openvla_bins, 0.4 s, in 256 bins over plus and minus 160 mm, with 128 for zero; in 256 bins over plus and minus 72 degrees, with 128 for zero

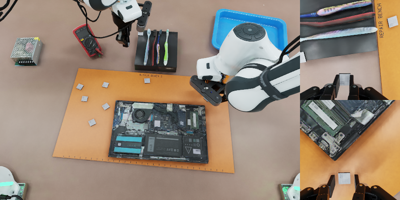R 234 -14 774, 0 43 90, -68 -67 32, 40. L -101 -242 809, -2 45 90, -23 87 -44, 22. Camera 709, 0 -43 -90

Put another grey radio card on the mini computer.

128 128 128 128 128 128 115 144 120 146 128 125 122 0
